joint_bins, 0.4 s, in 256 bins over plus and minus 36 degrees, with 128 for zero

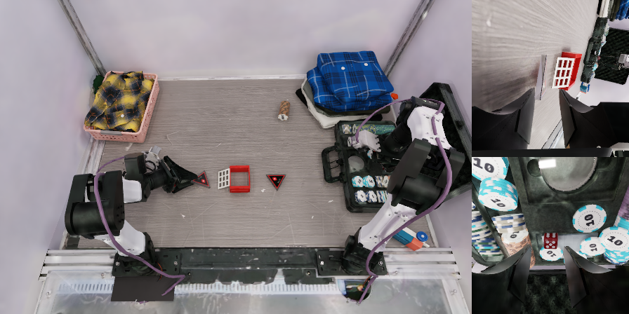R joints -25 105 83 -72 -7 -109, 295 -454 86, -2 15 -99, 99 -10 -4, 41. L joints 6 90 20 24 50 -46, 273 190 37, 54 -71 -46, 19 -43 88, 33. Camera -179 21 955, 50 2 -87, 0 -100 -2

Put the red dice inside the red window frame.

128 129 126 131 128 128 115 155 119 133 87 144 162 96
